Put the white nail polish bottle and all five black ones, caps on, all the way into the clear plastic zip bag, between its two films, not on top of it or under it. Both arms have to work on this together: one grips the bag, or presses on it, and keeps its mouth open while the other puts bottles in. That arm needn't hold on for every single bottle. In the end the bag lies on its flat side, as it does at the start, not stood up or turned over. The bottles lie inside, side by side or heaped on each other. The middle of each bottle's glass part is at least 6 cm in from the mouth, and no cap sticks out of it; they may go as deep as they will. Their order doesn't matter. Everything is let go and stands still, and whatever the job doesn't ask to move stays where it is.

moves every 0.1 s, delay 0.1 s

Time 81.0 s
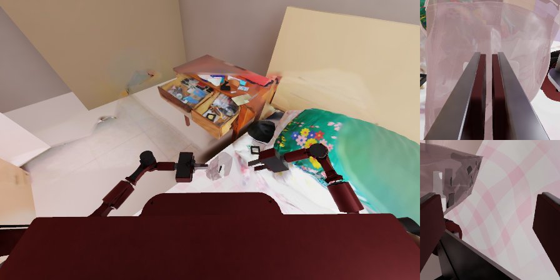C551 R550667344427567511567574495055e633641267 L493665343600502500500493400003e391647272 E500550

B485500492
B490500495
B495500497
hold
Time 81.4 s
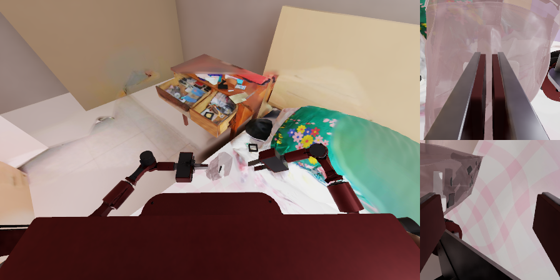C551 R553672342427567513567574494055e635646263 L495670342600502499499493400003e393651272 E500550

hold
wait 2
L499507499502502504497
L498513498504505508497
L497514498505506509497
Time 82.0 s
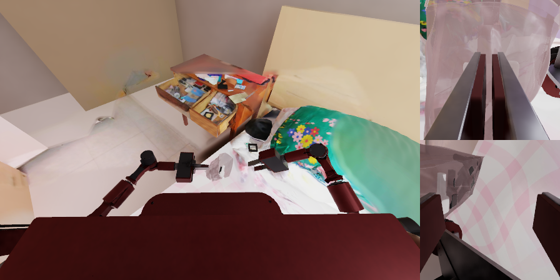C551 R553672342427567513567574494055e635646263 L496671341600506496497494400003e392651273 E500550

L497514497506505510497
L497514497506505510497
L497514497505506509497
L497514498505506509497
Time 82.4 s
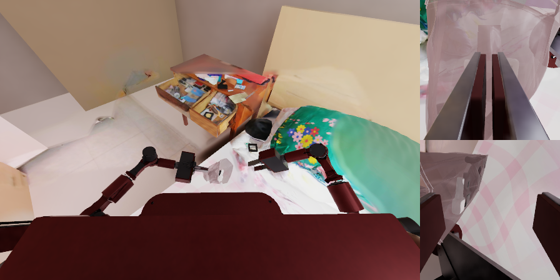C551 R553672342427567512567574494055e635646263 L495677340597521489489502401003e390649278 E500550

L497514498506506510497
L497514498506505510497
L497514498506505509497
L496515498506506509497
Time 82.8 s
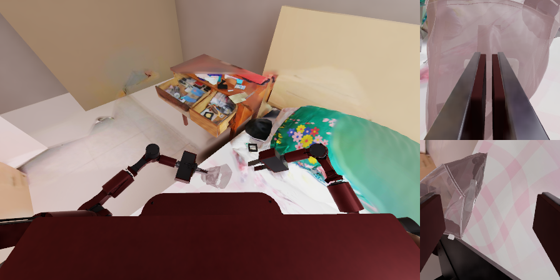C551 R553672342427567512567574494055e635646263 L493684339592535484480508402003e388646283 E500550

L496514498505506510497
L497514498505505510497
L497514497506505509497
L497514498506506509497
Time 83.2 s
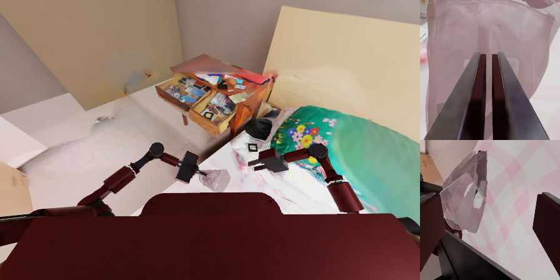C551 R553672342427567512567574494055e635646263 L492690338584550480470512405003e388644287 E500550

L497514498505506510497
L497514498505505510497
L497514498506506509497
L498508499504504505497
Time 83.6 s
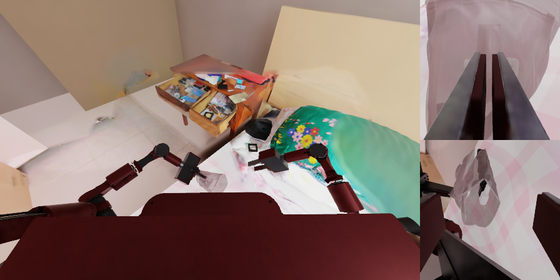C551 R553672342427567512567574494055e635646263 L490696337574563478461514409003e388641291 E500550

L497508499503503506497
L497512498505504508497
L497514499506505509497
L497514499505505509497
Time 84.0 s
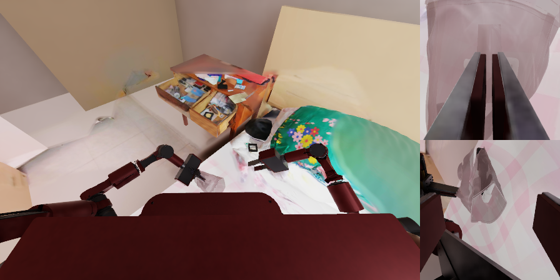C551 R553672342427567512567574494055e635646263 L489701336566572478454515413003e389640293 E500550

L497513498504505507497
L497514498503504505497
L498514499502502504497
L498514499502501503497
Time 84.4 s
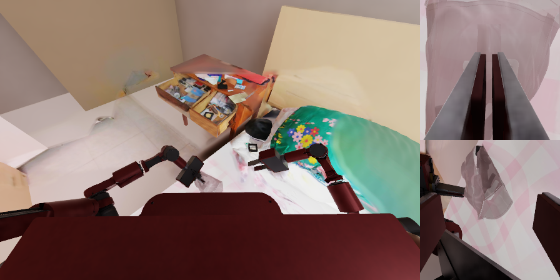C551 R553672342427567512567574494055e635646263 L488706335557579478446516417003e392639295 E500550

L500513499501501503497e511506493
L501513499501501504497e514506493
L504512498501500504497
L506512497501500505497
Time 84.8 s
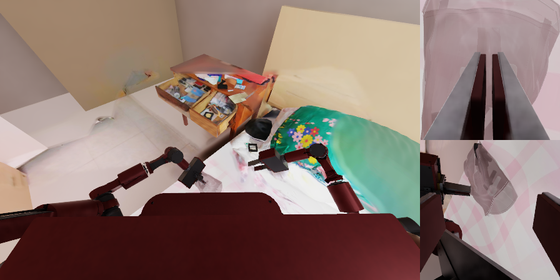C551 R553672342427567512567574494055e635646263 L489711335553582479444516419003e397640294 E500550

L507511498501500506497
L508511499501500506497
L505506499501500503519e514503495
L501502500500500501519e507504494
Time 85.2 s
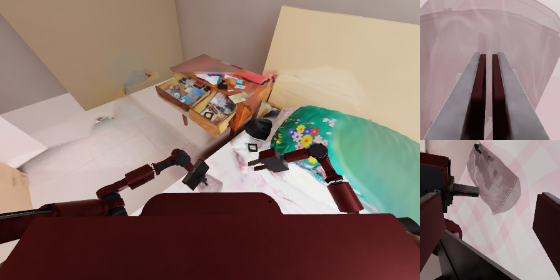C551 R553672342427567513567574494055e635646263 L492715334547586480443513419009e402640294 E500550

L500501499500500500506
hold
hold
hold
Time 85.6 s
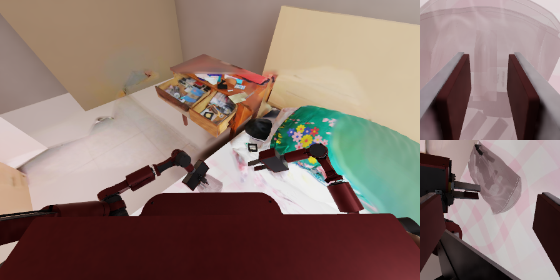C551 R553672342427567512567574494055e635646263 L492716334546586480443512419022e403641293 E500550

L500476501500500500519
L500453501500500500519
L499447501500500500523
L500446501500500500519
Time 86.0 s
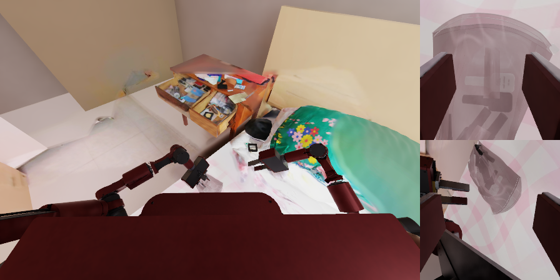C551 R553672342427567512567574494055e635646263 L492703334547586480443512419049e401640294 E500550

L499470500e501499502
L499493500e504503496
hold
hold
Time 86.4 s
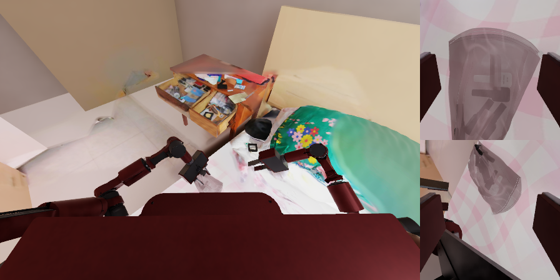C551 R553672342427567512567574494055e635646263 L491692334546586480443512419060e400639296 E500550

hold
hold
hold
hold
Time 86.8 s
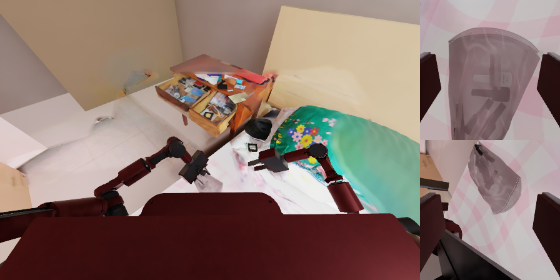C551 R553672342427567512567574494055e635646263 L491692334546586480443512418060e400639296 E500550

hold
hold
hold
hold
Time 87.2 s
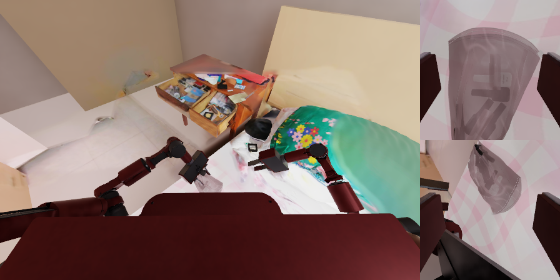C551 R553672342427567512567574494055e635646263 L491692334546586480443512418060e400639296 E500550

hold
hold
hold
hold
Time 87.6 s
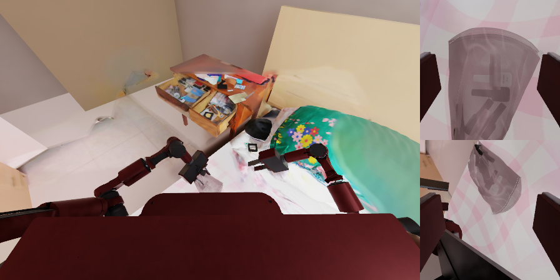C551 R553672342427567512567574494055e635646263 L491692334546586480443512418060e400639296 E500550

done
